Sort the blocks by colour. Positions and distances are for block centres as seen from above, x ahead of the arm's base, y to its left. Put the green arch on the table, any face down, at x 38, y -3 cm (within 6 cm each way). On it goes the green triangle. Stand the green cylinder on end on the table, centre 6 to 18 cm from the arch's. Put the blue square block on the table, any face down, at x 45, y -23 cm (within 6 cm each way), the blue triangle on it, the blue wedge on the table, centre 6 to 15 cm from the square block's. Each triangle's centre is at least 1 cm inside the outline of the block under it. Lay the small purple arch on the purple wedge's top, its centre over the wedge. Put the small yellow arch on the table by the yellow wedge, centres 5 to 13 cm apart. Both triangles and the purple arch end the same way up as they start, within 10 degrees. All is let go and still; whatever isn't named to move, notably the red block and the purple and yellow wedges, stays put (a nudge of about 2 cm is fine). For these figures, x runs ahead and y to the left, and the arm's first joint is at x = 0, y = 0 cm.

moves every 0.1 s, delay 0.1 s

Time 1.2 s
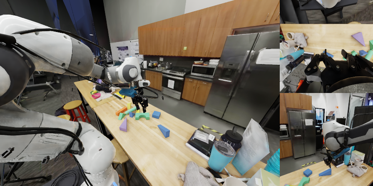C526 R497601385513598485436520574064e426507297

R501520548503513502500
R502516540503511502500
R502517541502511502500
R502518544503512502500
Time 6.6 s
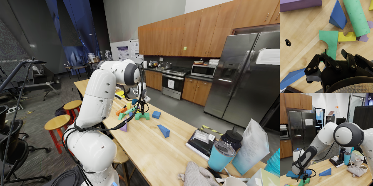C526 R499664457500600500504500600065e471528367

R500521500
R501518501
R501511500
R500506500
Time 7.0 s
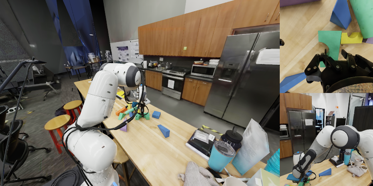C526 R499670457500600500504500600065e472531370

R499501499
R499498498
R499498497500500500460
R499498496500500500460
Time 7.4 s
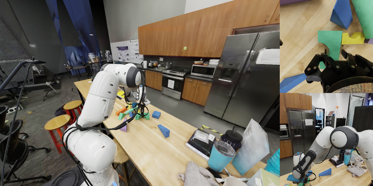C526 R499671457500600500504500600062e473531370

R499498496500500500460
R499498496500500500460
R498488494500500500460
R497478491500500500462
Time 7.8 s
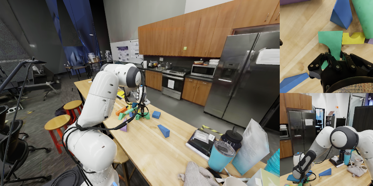C526 R499671457500600500504500600038e472531370

R497461490500500500463
R496446489499500500463
R494453487
R492466486
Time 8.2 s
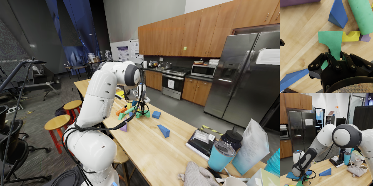C526 R501661458502600501504498600038e471527367

R490482485498501503490
R490493486498501504490
R492497489498500503490
R496497494
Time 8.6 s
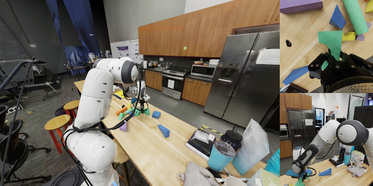C526 R498657455501600500505500600038e469524364

R499497497
R501497500
R502498501
R501500502
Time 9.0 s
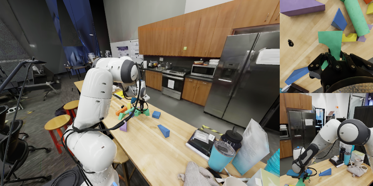C526 R498656454500600499504501600038e469523363

R501501502
R500501502
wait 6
R500502487
R500503472
R500502470
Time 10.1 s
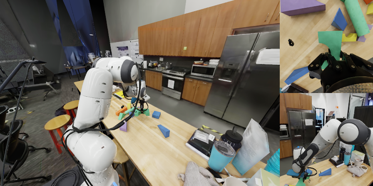C526 R498657451499600498504502600037e468522362

R501500461
R501498457
R500498451503500499490
R499498447503500499490
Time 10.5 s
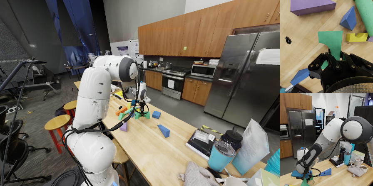C526 R498658442499600497504503600037e468519358

R499498446503500498490
R499497445504500498490
R499496460504500498490
R499497460503500498490
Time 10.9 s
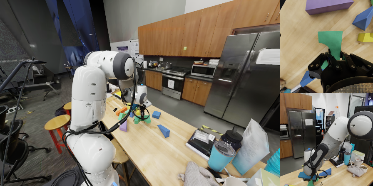C526 R498659427498600497504503600037e466515352

R500498458503500498490
R500499453503500498490
R501499463503500498490
R502500462503500498490
